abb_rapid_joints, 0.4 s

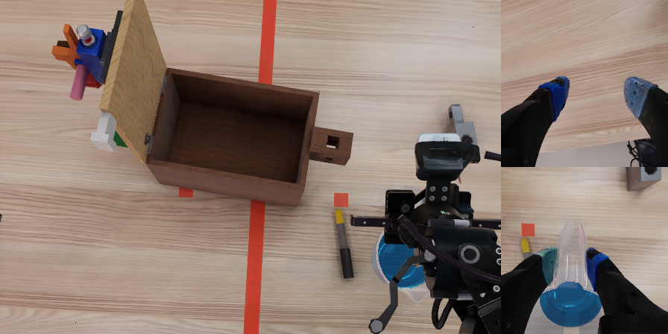R joints -1 36 -22 106 29 -26 -63, 274 -189 108, 45 -4 -89, 2 -100 5, 22. L joints -39 -95 68 108 -78 4 31, 262 322 203, 49 -1 -87, -25 -96 -13, 48. Camera 128 1 819, 24 1 -97, 6 -100 0
T_ROB_R: MoveAbsJ [-0.8,36.0,-22.3,105.7,28.9,-26.3,-62.8], vmax, fine, tool0;
T_ROB_R: g_MoveTo 21.6;
T_ROB_L: MoveAbsJ [-38.9,-95.5,67.8,108.4,-78.1,3.9,31.2], vmax, fine, tool0;
T_ROB_L: g_MoveTo 48.3;

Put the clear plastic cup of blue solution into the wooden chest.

T_ROB_R: MoveAbsJ [-0.9,35.7,-22.2,105.6,29.3,-25.8,-63.0], vmax, fine, tool0;
T_ROB_R: g_MoveTo 0.0;
T_ROB_L: g_MoveTo 49.2;
